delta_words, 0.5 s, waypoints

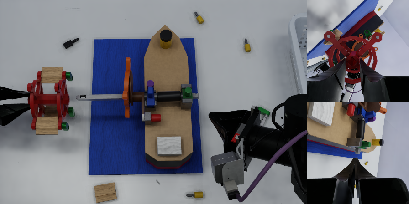R 123 710 249, -85 40 35, -17 -83 54, 0. L -256 761 306, 69 56 47, 2 -66 75, 22. Camera 860, 1 93 37, 100 -1 0

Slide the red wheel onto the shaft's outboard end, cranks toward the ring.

R down 1 tipaway 0 L right 3 up 6 tipaway 1 cw 1 tipright 2 close 22
